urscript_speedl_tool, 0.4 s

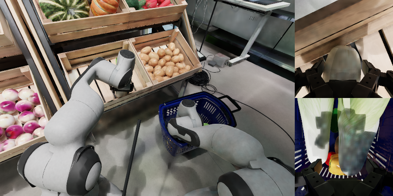R 243 878 491, 4 100 2, 42 0 -91, 85. L -154 635 641, -22 95 21, -97 -19 -15, 74. Camera 1085, 2 73 68, 100 -2 0

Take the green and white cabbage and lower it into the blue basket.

speedl(in_tool([0.013, -0.019, -0.272, 0.00, 0.00, 0.00]), a=5) # right
rq_move(0) # right
speedl(in_tool([0.014, 0.014, -0.218, 0.00, 0.00, 0.00]), a=5) # left
rq_move(154) # left
